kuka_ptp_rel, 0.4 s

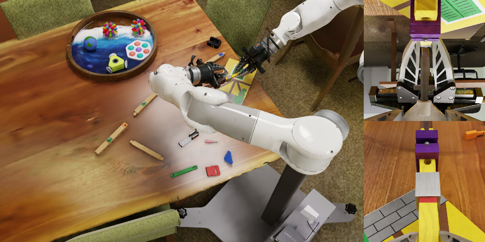R joints 18 -40 -67 -92 75 -24 27, 440 -112 79, 25 77 -58, 96 -28 4, 12. L joints 2 -68 43 -49 87 33 71, 457 -41 153, -24 -88 -40, 96 -28 4, 27. Camera -33 693 1204, 36 -36 -86, -71 -70 0

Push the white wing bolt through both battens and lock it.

R: GRIP(0.0)
L: PTP_REL {A1 0.54, A2 -0.32, A3 -0.17, A4 0.76, A5 -0.04, A6 0.08, A7 0.25}
L: GRIP(0.0)
